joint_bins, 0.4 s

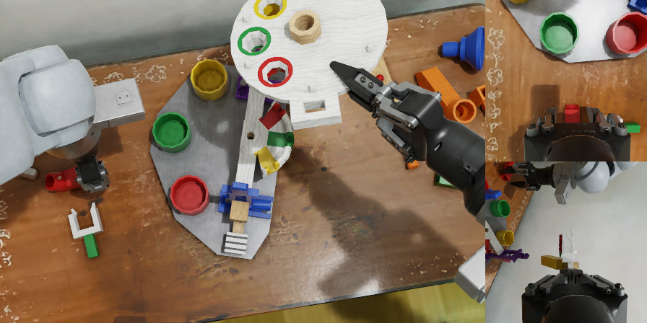R joints 15 15 -65 120 -11 0 -5, 530 -91 312, 68 68 -28, 18 22 96, 8. L joints -49 -74 131 -85 -85 30 29, 495 225 27, -3 8 -100, -95 -30 0, 50. Camera 308 -7 864, 23 2 -97, 0 -100 -2

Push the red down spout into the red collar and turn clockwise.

128 128 128 128 128 128 128 0 131 123 134 130 122 121 125 129
